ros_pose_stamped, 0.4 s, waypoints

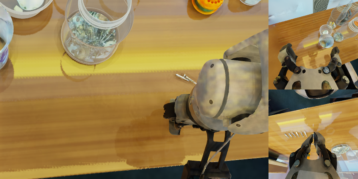R 268 -80 30, 0 1 -100, 9 100 1, 3. L 358 335 218, 79 -24 -57, -27 -96 2, 120. Camera 138 193 847, 21 -23 -95, -5 -97 22
right_pose: {position: {x: 0.2676, y: -0.0798, z: 0.0300}, orientation: {x: 0.046, y: 0.999, z: 0.004, w: 0.002}}
right_gripper: {position: 0.0028}
left_pose: {position: {x: 0.3581, y: 0.3351, z: 0.2176}, orientation: {x: 0.877, y: -0.117, z: 0.460, w: 0.074}}
left_gripper: {position: 0.1202}

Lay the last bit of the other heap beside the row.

right_pose: {position: {x: 0.2670, y: -0.0966, z: 0.0254}, orientation: {x: -0.025, y: 1.000, z: 0.003, w: -0.001}}
right_gripper: {position: 0.0000}
